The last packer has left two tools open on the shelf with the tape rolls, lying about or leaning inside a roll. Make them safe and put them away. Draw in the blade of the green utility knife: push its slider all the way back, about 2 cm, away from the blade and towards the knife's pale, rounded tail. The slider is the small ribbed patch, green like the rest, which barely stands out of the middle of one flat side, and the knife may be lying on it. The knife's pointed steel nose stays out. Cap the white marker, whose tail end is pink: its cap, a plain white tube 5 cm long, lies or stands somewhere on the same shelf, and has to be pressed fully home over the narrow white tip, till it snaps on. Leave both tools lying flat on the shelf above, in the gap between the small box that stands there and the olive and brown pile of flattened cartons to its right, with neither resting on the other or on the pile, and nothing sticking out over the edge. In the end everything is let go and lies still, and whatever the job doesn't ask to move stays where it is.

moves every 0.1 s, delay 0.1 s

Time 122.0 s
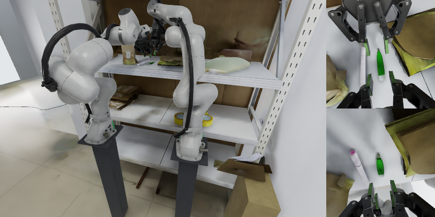C528 R478550553480585451592500462040e530514481 L473550540526574563592501461040e408551400

done
